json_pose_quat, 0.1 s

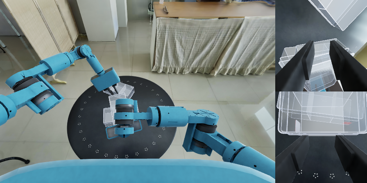R 365 67 100, 45 10 -89, 27 -96 3, 42. L 592 138 105, -18 -39 -90, 27 -90 34, 23. Base. Head 0 50. Camera 64 -3 730, 66 0 -75, 0 -100 0
{"right": {"position": [0.365, 0.067, 0.100], "rotation": [0.020, -0.962, -0.135, -0.238], "gripper": 0.042}, "left": {"position": [0.592, 0.138, 0.105], "rotation": [0.188, 0.968, 0.116, -0.115], "gripper": 0.023}, "base": [0.000, 0.000, 0.000], "head": [0.000, 0.872]}

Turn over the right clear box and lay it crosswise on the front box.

{"right": {"position": [0.365, 0.068, 0.096], "rotation": [0.020, -0.962, -0.132, -0.238]}, "left": {"position": [0.591, 0.136, 0.101], "rotation": [0.189, 0.969, 0.114, -0.115]}}
